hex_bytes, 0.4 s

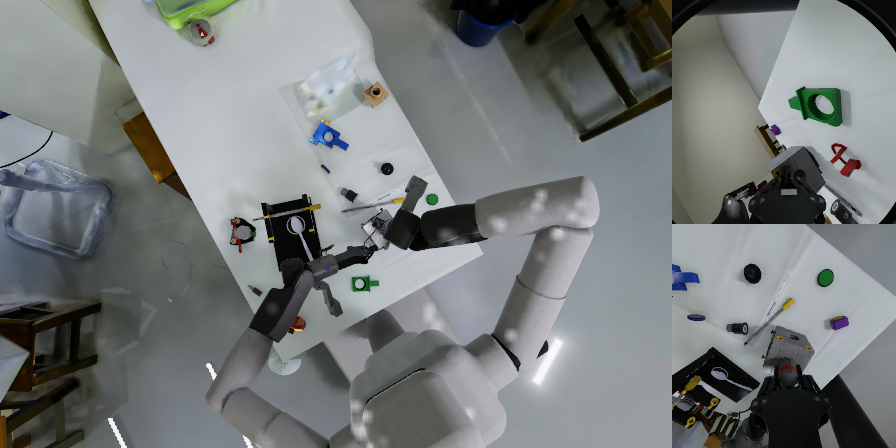R 127 1188 48, -6 100 1, 86 6 -52, 30. L 100 1242 -2, 84 45 31, -53 80 28, 0. Camera 1318, -1 100 5, 100 1 0

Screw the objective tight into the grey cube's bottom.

7FE7F67D4835807B83FFF800800800800800800FF5
